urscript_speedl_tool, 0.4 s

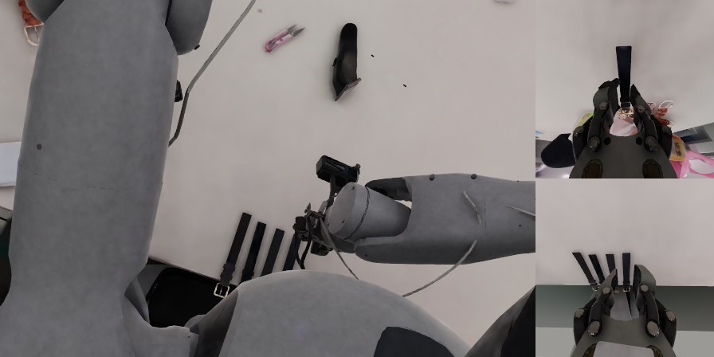R 314 823 61, 0 100 0, 95 0 -32, 26. L -17 816 356, 0 100 0, -93 0 -37, 16. Camera 885, 27 94 19, 96 -28 0

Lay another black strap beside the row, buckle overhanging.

speedl(in_tool([-0.002, 0.002, 0.005, 0.00, 0.00, 0.00]), a=5) # right
rq_move(201) # right
speedl(in_tool([0.003, 0.003, 0.006, 0.00, 0.01, 0.00]), a=5) # left
rq_move(255) # left
